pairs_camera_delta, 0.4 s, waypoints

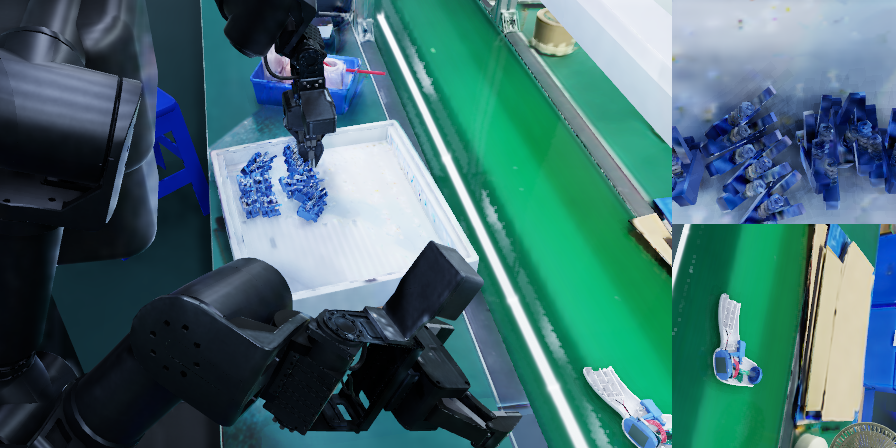R 146 151 688, 77 17 62, 42 59 -69, 107. L -44 -116 1216, 1 75 66, -98 13 -14, 0. Camera 780, -1 -74 -67

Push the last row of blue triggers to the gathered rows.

L: position x=-17 y=-55 z=-45 rotation rx=+0.1 ry=+0.1 rz=+0.0
